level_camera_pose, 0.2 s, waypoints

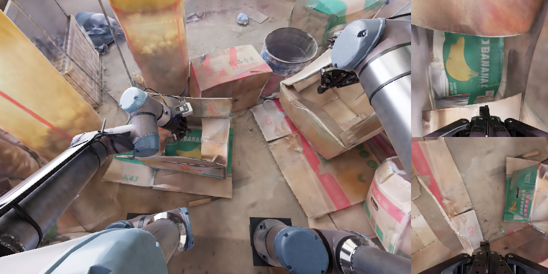R 378 440 378, -14 98 15, -99 -15 6, 0. L -86 660 339, 42 90 13, 10 -19 98, 0. Camera 945, -1 91 42, 100 1 0
R594610345486598515401485506000 L478665335542590513510481598000

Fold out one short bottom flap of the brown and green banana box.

L479670333546589500515492599000
